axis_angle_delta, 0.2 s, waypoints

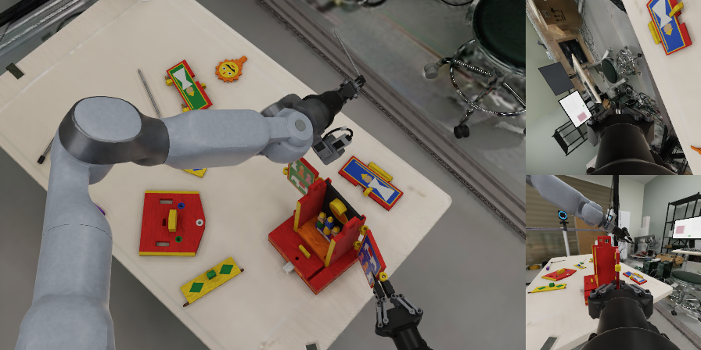R 506 111 107, 39 90 -21, 92 -40 0, 8. L 755 409 187, 87 14 -47, -49 35 -80, 10. Camera 106 -6 1335, 28 31 -91, 74 -67 0

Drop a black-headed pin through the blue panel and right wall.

right position: 0.0 0.0 0.0; gripper: 0.0
left position: 0.7 -3.7 1.9; rotation: -0.81 -0.42 0.42 19.3; gripper: 0.0
